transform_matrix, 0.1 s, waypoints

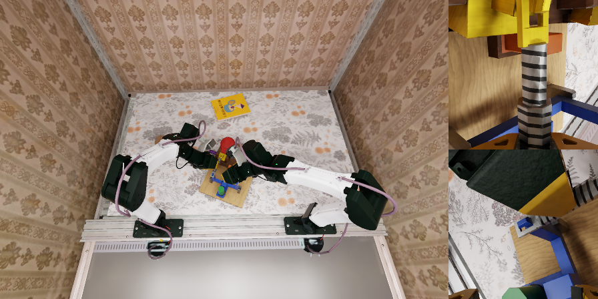R 178 19 151, 14 74 -66, 67 -56 -49, 47. L 229 74 103, -13 -72 -69, -27 -64 72, 14. Camera -169 16 958, 49 2 -87, -1 -100 -3
right matrix: 0.730 0.669 0.143 0.178 0.369 -0.561 0.741 0.019 0.576 -0.488 -0.656 0.151; gripper: 0.047
left matrix: 0.955 -0.267 -0.127 0.229 -0.274 -0.641 -0.717 0.074 0.109 0.719 -0.686 0.103; gripper: 0.014

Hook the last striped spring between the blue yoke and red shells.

right matrix: 0.727 0.671 0.146 0.178 0.366 -0.559 0.744 0.018 0.580 -0.488 -0.652 0.151; gripper: 0.048
left matrix: 0.953 -0.273 -0.130 0.228 -0.283 -0.652 -0.703 0.074 0.108 0.707 -0.699 0.103; gripper: 0.010
